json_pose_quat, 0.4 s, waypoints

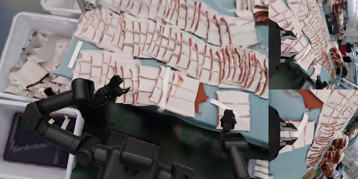R 469 -536 128, 72 -26 -64, 7 -90 44, 24. L 398 169 358, 62 -45 -65, -59 -81 1, 49. Camera 151 39 1454, 21 6 -98, 31 -95 0
{"right": {"position": [0.469, -0.536, 0.128], "rotation": [0.194, 0.897, 0.120, 0.378], "gripper": 0.024}, "left": {"position": [0.398, 0.169, 0.358], "rotation": [0.133, 0.863, -0.277, 0.400], "gripper": 0.049}}

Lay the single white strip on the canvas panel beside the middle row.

{"right": {"position": [0.441, -0.606, 0.093], "rotation": [0.064, 0.920, -0.082, 0.378], "gripper": 0.023}, "left": {"rotation": [0.133, 0.863, -0.278, 0.399], "gripper": 0.050}}
